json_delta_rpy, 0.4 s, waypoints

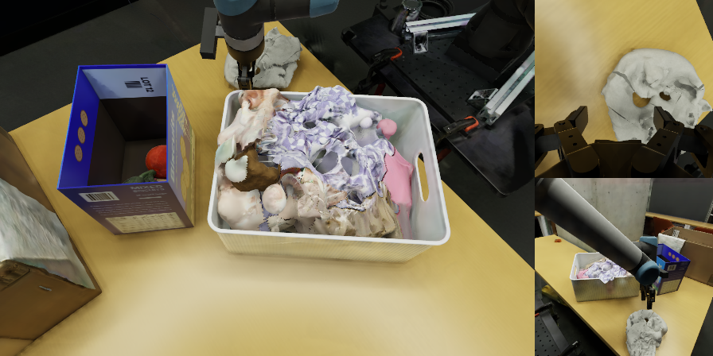R 536 -317 92, -23 -23 -95, -70 -64 32, 75. Camera 893 143 686, -30 -34 -89, -74 67 -1

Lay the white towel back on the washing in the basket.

{"arm": {"position": {"x": -6.4, "y": 2.3, "z": 1.0}, "rotation": {"roll": -0.1, "pitch": 1.5, "yaw": 2.5}}}
